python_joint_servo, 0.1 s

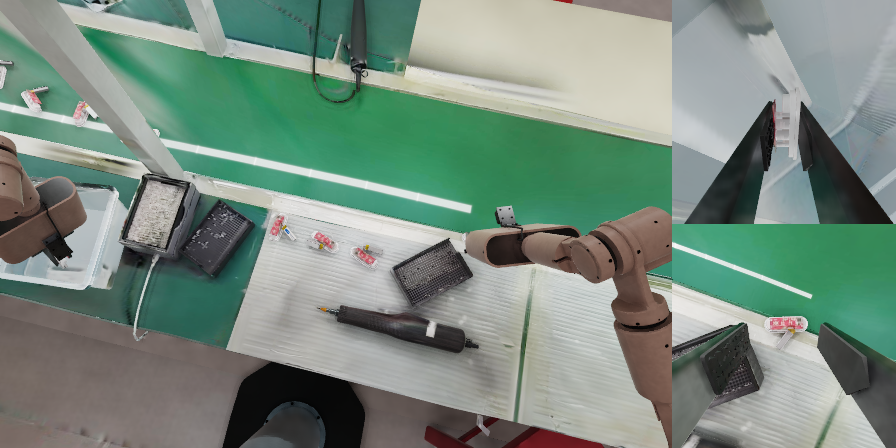R joints -34 57 47 -89 52 93 17, 555 -320 66, 33 11 -94, 34 -94 0, 64. L joints 0 43 15 -104 -93 94 63, 335 487 46, -27 19 -94, -83 46 33, 18. Camera 267 -85 881, 29 7 -96, 23 -97 0
right.servo_j([-0.602, 0.991, 0.816, -1.557, 0.909, 1.623, 0.290])
right.gripper.move(0.064)
left.servo_j([-0.006, 0.748, 0.266, -1.810, -1.632, 1.632, 1.100])
left.gripper.move(0.018)

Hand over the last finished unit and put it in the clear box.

right.servo_j([-0.589, 1.009, 0.812, -1.552, 0.902, 1.639, 0.301])
left.servo_j([0.000, 0.746, 0.268, -1.826, -1.619, 1.623, 1.089])
left.gripper.move(0.004)
